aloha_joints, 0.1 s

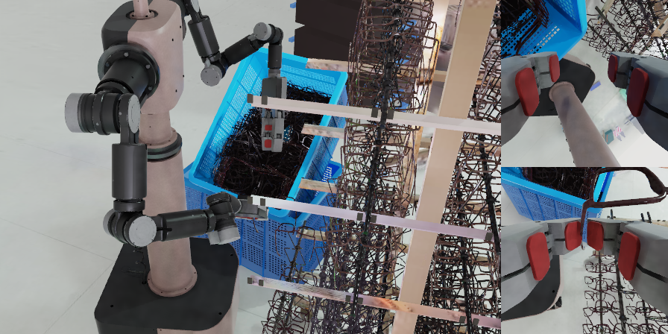R joints -88 60 -135 92 -116 40 -68, 328 -91 661, 18 70 -69, 98 -16 9, 9. L joints -107 -91 98 -109 -34 115 -52, 360 250 705, 1 -49 -87, 40 -80 46, 74. Camera 448 -1503 1821, -8 82 -56, 100 10 0
[-1.863, -1.595, 1.705, -1.898, -0.591, 2.016, -0.902, 0.70, -1.533, 1.052, -2.360, 1.599, -2.018, 0.690, -1.195, 0.08]

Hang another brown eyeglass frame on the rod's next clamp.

[-1.855, -1.585, 1.756, -1.928, -0.559, 2.017, -0.954, 0.70, -1.537, 1.033, -2.346, 1.611, -2.024, 0.684, -1.171, 0.08]
